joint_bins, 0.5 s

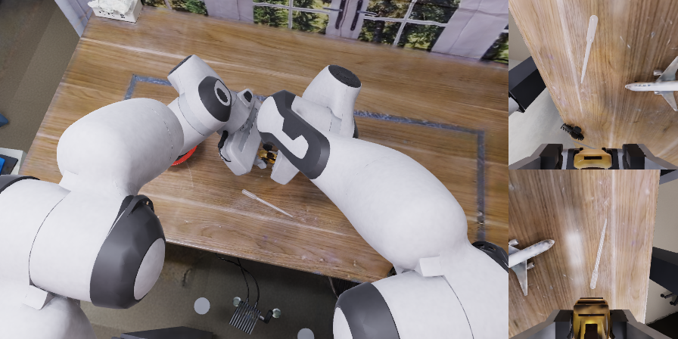R joints 20 25 1 -111 29 123 146, 521 19 158, -29 33 -90, -94 8 34, 25. L joints -5 25 -3 -115 -50 113 -25, 526 54 165, -29 -69 -67, 94 -7 -34, 44. Camera 166 11 1022, 35 7 -94, 19 -98 0

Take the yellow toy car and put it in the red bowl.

128 128 128 128 128 128 128 65 128 128 128 128 128 128 127 128
